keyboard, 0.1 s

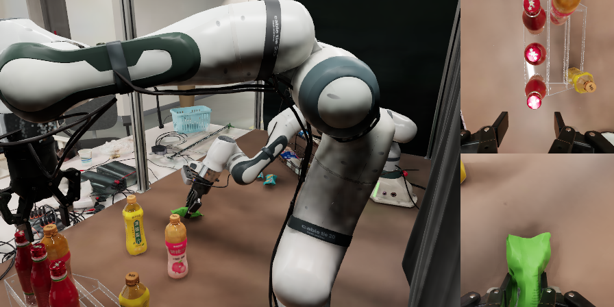R -176 730 1246, -46 88 -10, -24 -1 97, 35. L -330 349 543, 2 100 -2, 65 0 76, 60. Camera 762, 0 35 94, 100 0 0

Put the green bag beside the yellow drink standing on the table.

R> x27 L> x1
